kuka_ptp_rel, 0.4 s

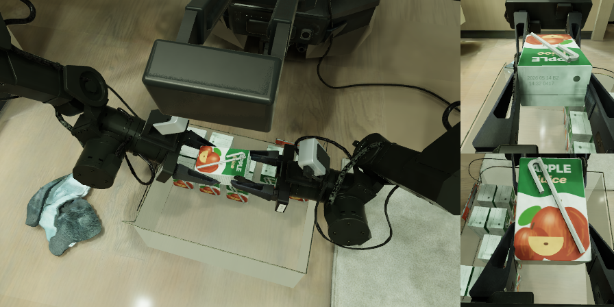R joints 31 88 -47 -32 35 -81, 279 -49 246, -2 91 -41, 100 3 0, 51. L joints -30 108 -53 -62 -63 66, 277 0 251, 3 -100 5, -100 -3 2, 50. Camera 556 42 768, -50 -11 -86, -21 98 0

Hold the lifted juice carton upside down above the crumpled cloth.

R: PTP_REL {A1 -0.12, A2 0.00, A3 0.29, A4 -0.24, A5 0.00, A6 -0.03}
R: GRIP(34.7)
L: PTP_REL {A1 0.24, A2 -0.19, A3 0.22, A4 -0.15, A5 -0.28, A6 0.00}
L: GRIP(80.1)
